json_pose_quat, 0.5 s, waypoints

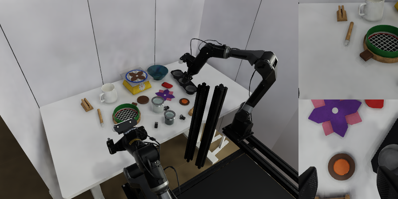R 315 -188 169, 38 14 -92, 39 -92 3, 59. L 110 308 205, 87 -2 -48, -2 -100 0, 100. Camera -393 497 848, 64 -40 -66, -53 -85 0
{"right": {"position": [0.315, -0.188, 0.169], "rotation": [0.029, -0.958, -0.199, -0.203], "gripper": 0.059}, "left": {"position": [0.110, 0.308, 0.205], "rotation": [0.007, 0.861, -0.009, 0.508], "gripper": 0.100}}

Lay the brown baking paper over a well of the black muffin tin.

{"right": {"position": [0.387, -0.142, 0.162], "rotation": [0.044, -0.950, -0.211, -0.228], "gripper": 0.051}}
